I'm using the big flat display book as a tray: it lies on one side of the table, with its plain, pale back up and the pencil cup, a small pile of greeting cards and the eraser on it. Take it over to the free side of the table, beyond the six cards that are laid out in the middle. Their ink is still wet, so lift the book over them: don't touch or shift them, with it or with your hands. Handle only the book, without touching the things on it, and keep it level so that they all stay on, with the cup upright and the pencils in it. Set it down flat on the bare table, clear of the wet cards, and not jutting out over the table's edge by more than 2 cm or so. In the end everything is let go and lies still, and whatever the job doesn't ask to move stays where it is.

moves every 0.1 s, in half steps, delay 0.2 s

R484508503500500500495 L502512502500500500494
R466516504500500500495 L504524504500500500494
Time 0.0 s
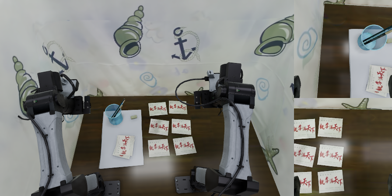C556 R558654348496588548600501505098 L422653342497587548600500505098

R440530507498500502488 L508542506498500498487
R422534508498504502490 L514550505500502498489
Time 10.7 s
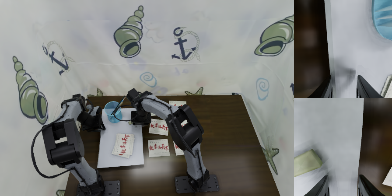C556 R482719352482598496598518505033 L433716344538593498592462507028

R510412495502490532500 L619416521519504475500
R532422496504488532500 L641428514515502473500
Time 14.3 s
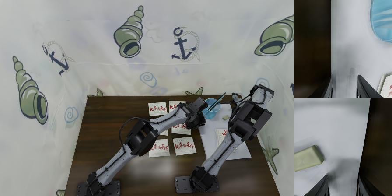C556 R618727360483598495598518511034 L568725353552585507584448512028

R466514510503498514500 L495524486
R466514510503498516500 L495524486
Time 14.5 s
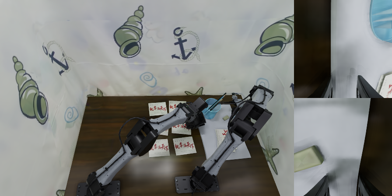C556 R618728360483598495598518511034 L568725353552585508584447512028

R466514510503498516500 L495524486
R466514510503498514500 L495524486
R466514510503498514500 L495524486
R468514510503498514500 L495524486
R468514510503498514500 L495524486
R468514510503498514500 L495524486
R470514510503498514500 L495524486
R468514508503498514500 L495524486
R470514510503498514500 L495524486
R470514508503498514500 L495524486
R468514510503498514500 L495524486
R468514508503498514500 L495524486
R470514508503498514500 L495524486
R490506505502498504500 L494510492498500504500
R510498501500500494500 L490494501500498504500
R516494501501500490500 L482490499500498508500
R522490503501498486500 L476484497501496510500
R522472503503498484512 L480464501504496506511
R524454505507498482512 L488446505508496500511
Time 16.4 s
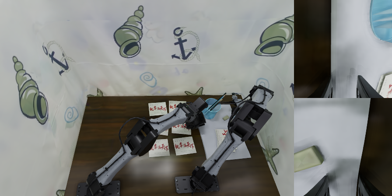C556 R618728360483598494598518512034 L568725352552585507585448512028

R531428508515500475521 L492416508512496493521
R538400508520502471515 L495390510513496489515
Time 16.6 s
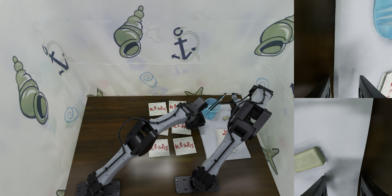C556 R617727361483598494598517512042 L567725352551586506585449512035

R540368508526502467521 L499358512517496483521
R543344510530502462514 L503330514523496477515
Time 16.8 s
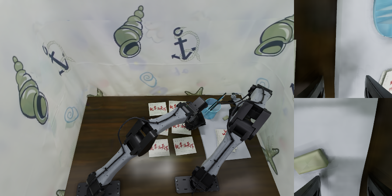C556 R617726361484599495598516513056 L566724351550586506585450513049

R538374504524504469517 L503346514521496479518
R534382498522504469511 L501346512521496479511
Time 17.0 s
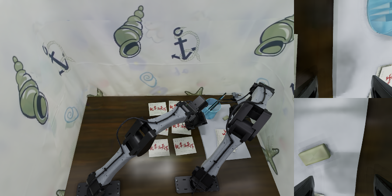C556 R618720362489599501598511514069 L566719351551586507585448512063

R530384496520504471505 L499354510519496479505
R530386494520504471500 L496364508519496481500
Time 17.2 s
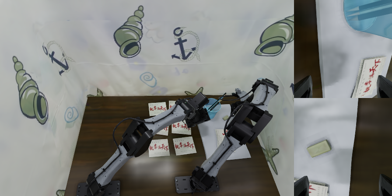C556 R619712363493600506599506514081 L567711352555583510582444510075

R530388492520504471500 L494362506519496481500
R528410492515504475500 L494380506517496483500
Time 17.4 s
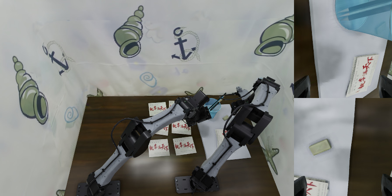C556 R619708364496599509599503514083 L567707352557581512581442509077

R528430490511504477500 L494402506513496487500
R528442490509504479500 L494420506511498489500
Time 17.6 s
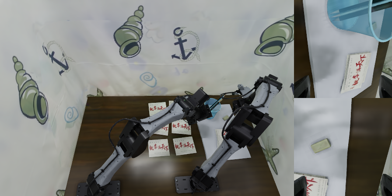C556 R619703364499599513599499515083 L567702352559580513579440508077

R528444490509504481500 L494426506511498489500
R528442490509504481500 L496424508511498489500
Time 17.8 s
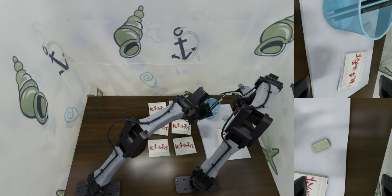C556 R619702364499599513599499515083 L567700352560579514579439508077

R528442490509504479500 L496426508511498489500
R526448491507504482500 L496430508511498489500
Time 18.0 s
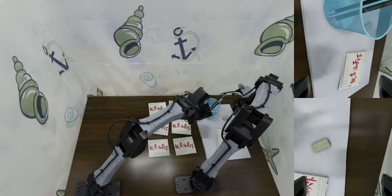C556 R619702364500599513599498515083 L567700352560579514579439508077

R522462493505504486500 L498440506510498491500
R516484495502502492500 L498462506508498494500
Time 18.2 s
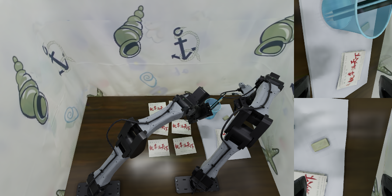C556 R620699364503599516599495514083 L566697352561578515578438507077

R514496497 L500488506
R510498499 L502504504
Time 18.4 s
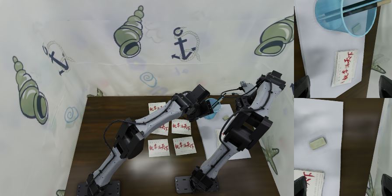C556 R620696363506598517599491514083 L566691352563576517576436506077

R508498502 L502508502
R504498504 L502508502
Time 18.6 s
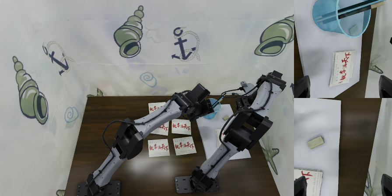C556 R621696363507598516599490514083 L566690353563575519576435505077

R502498504 L500508500
L500508500
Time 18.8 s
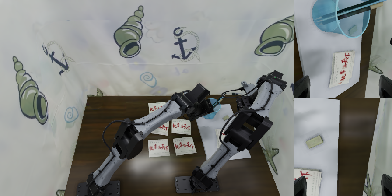C556 R622695363508598517599490514083 L566690353563575519576435505077

L500510500
R500504500 L500510500
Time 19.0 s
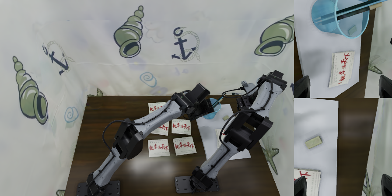C556 R622695363508598517599489513083 L566689353564575519575434505077

R500504500 L500510498
R498504500 L500510498
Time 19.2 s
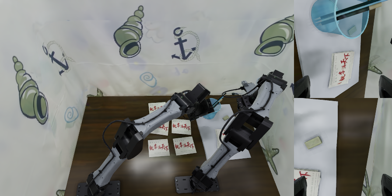C556 R622695363509598517598489513083 L566689353564575519575434505077

R498504500 L500510498
R498504500 L498510498
R498504500 L498510498
R498506500 L498508500
R498504500
R498504500
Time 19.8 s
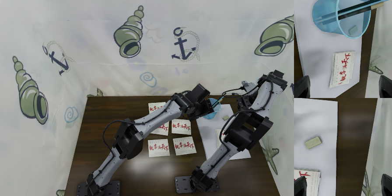C556 R622695363509598517598489513083 L566690353563575519576435505077

R498504500
R498504500
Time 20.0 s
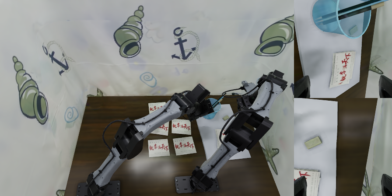C556 R622695363509598517598489513083 L566690353563575519576435505077

R498504500
R498504500
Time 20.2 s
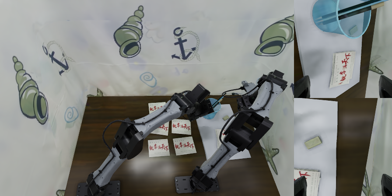C556 R622695363509598517598489513083 L566690353563575519576435505077

R498504500
R498504500
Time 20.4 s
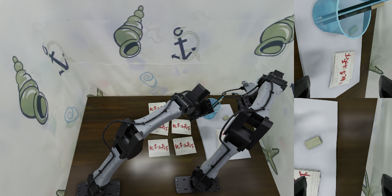C556 R622695363509598517598489513083 L566690353563575519576435505077

R498504500
R498504500
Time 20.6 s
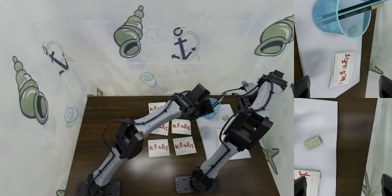C556 R622695363509598517598489513083 L566690353563575519576435505077

hold
R500504500
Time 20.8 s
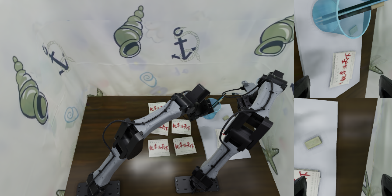C556 R622695363509598517598489513083 L566690353563575519576435505077

R500504500
